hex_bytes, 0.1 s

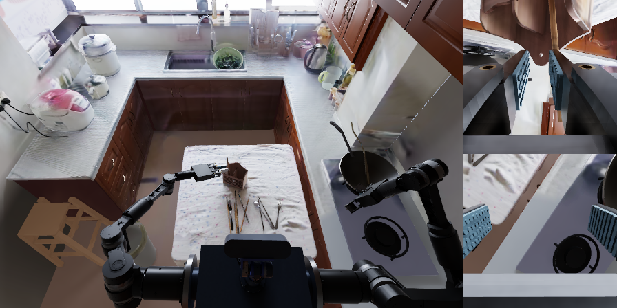R 523 897 452, 1 96 30, 80 -18 57, 84. L -34 1147 793, 83 36 43, -49 8 87, 18. Camera 1338, 0 79 62, 100 0 0

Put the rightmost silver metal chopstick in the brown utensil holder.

8BC7858F281B7D28231E28107FA6FC80C8017F584A
